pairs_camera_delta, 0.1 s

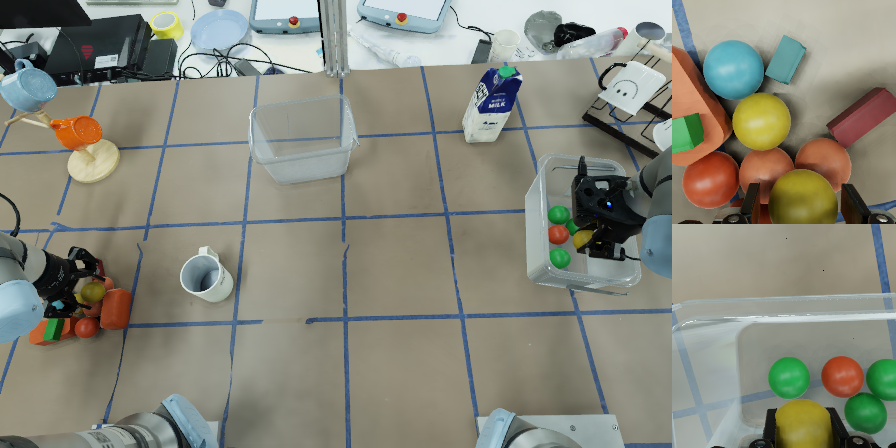R 478 32 703, 6 41 91, 19 -90 39, 36. L -519 146 778, 5 41 91, 22 -89 39, 58. Camera 795, -5 -41 -91

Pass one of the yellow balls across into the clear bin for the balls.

R: position x=+0 y=-2 z=-5 rotation rx=+0.0 ry=-0.2 rz=+0.1 grip=+35 | L: position x=+0 y=-1 z=-1 rotation rx=+0.0 ry=+0.1 rz=+0.0 grip=-40
